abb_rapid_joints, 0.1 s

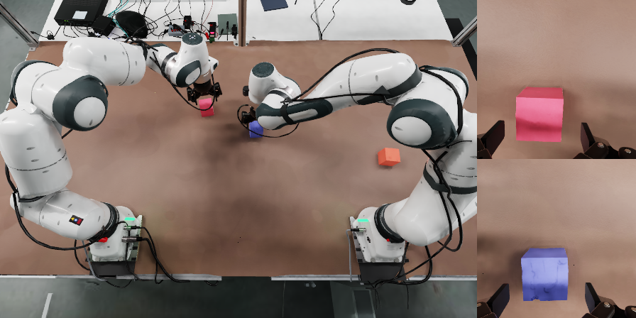R joints 29 32 20 -107 -15 135 53, 422 -56 73, 0 -2 -100, 7 -100 2, 90. L joints -23 32 -12 -105 8 136 -50, 544 180 76, -1 -1 -100, 21 -98 1, 90. Camera -110 24 1019, 36 1 -93, 0 -100 0
T_ROB_R: MoveAbsJ [29.5,31.6,19.7,-106.8,-14.9,135.0,53.5], vmax, fine, tool0;
T_ROB_R: g_MoveTo 89.8;
T_ROB_L: MoveAbsJ [-22.6,32.0,-11.6,-104.7,8.4,135.6,-50.5], vmax, fine, tool0;
T_ROB_L: g_MoveTo 89.8;

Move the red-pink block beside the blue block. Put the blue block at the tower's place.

T_ROB_R: MoveAbsJ [30.5,36.5,18.4,-105.4,-16.3,139.3,54.4], vmax, fine, tool0;
T_ROB_L: MoveAbsJ [-23.4,36.0,-10.4,-104.8,10.1,139.6,-50.7], vmax, fine, tool0;
